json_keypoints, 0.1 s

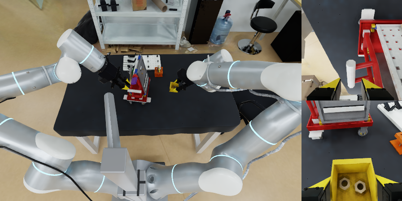R 558 -214 102, 11 60 -80, 98 -18 0, 56. L 452 81 240, -7 -63 -77, 99 -12 1, 28. Camera -115 -42 965, 55 -1 -84, 1 -100 2
{"right": {"points": [545.0, -285.3, 197.5, 520.6, -206.9, 102.1, 595.0, -220.5, 101.9]}, "left": {"points": [460.9, 156.9, 332.6, 476.1, 77.9, 240.3, 428.3, 83.6, 240.1]}}

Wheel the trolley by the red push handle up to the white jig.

{"right": {"points": [550.4, -255.2, 213.6, 545.1, -184.1, 115.5, 578.8, -189.7, 115.6]}, "left": {"points": [460.9, 156.8, 332.5, 476.4, 77.7, 240.3, 428.3, 83.5, 240.0]}}
